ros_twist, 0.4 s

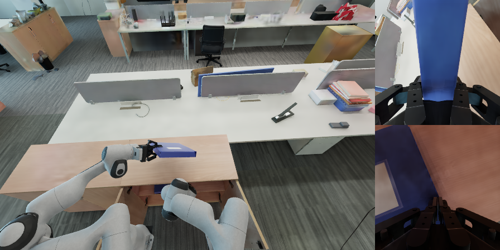R 426 -45 60, 40 -15 -90, -33 -94 1, 1. L 453 109 690, 34 -76 -56, -76 14 -64, 35. Camera -45 -65 1558, 62 -2 -78, -5 -100 -2

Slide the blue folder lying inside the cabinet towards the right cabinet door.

right_twist: {linear: {x: -0.017, y: -0.111, z: 0.000}, angular: {x: -0.01, y: 0.02, z: -0.20}}
right_gripper: {position: 0.000}
left_twist: {linear: {x: 0.000, y: 0.000, z: 0.000}, angular: {x: 0.00, y: 0.00, z: 0.00}}
left_gripper: {position: 0.000}
